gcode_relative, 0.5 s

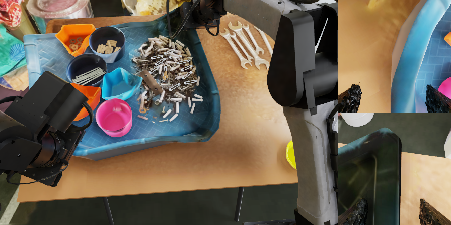R 594 -123 20, 50 18 -85, 17 -98 -10, 52. L 197 189 73, 23 9 -97, 87 -46 16, 65. Camera 52 3 553, 42 -6 -91, -7 -100 4

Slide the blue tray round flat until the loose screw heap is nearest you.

T1 G91 G1 X-0.2 Y0.3 Z-0.1 A0.0 B0.0 C0.0 S52.2
T2 G91 G1 X0.3 Y-0.2 Z0.0 A0.0 B0.2 C0.1 S64.0
